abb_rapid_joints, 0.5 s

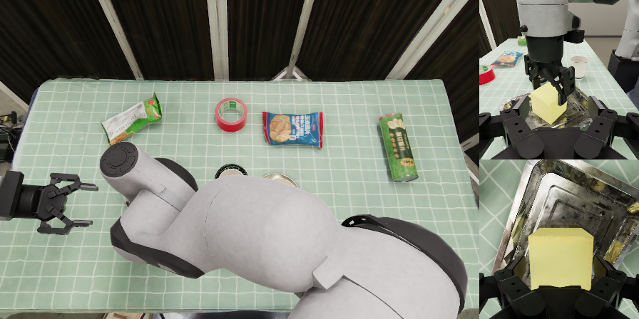R joints 26 34 23 -111 -21 141 144, 412 210 63, 0 0 -100, -80 60 0, 85. L joints 15 25 30 -127 -53 80 119, 376 352 162, 6 -95 -31, -100 -6 0, 73. Camera 232 0 870, 37 1 -93, 5 -100 1
T_ROB_R: MoveAbsJ [26.1,33.6,23.1,-111.5,-20.8,141.2,143.6], vmax, fine, tool0;
T_ROB_R: g_MoveTo 84.9;
T_ROB_L: MoveAbsJ [15.5,25.5,29.7,-127.2,-53.3,79.8,118.6], vmax, fine, tool0;
T_ROB_L: g_MoveTo 73.2;

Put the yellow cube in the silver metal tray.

T_ROB_R: MoveAbsJ [24.0,25.1,26.1,-111.5,-14.9,133.2,139.7], vmax, fine, tool0;
T_ROB_R: g_MoveTo 85.0;
